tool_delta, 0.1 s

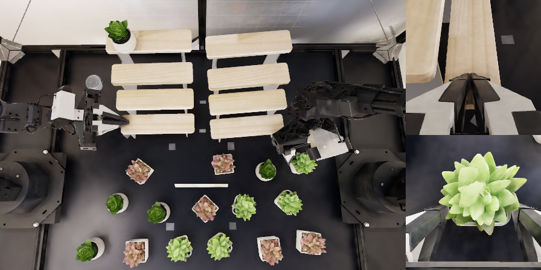R 262 681 81, 17 82 -55, -96 1 -28, 57. L -209 647 173, 92 39 2, 2 1 -100, 0. Camera 713, 0 98 21, 100 0 0

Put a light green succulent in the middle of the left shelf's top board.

R499500506500500500501 L492504500499498498500
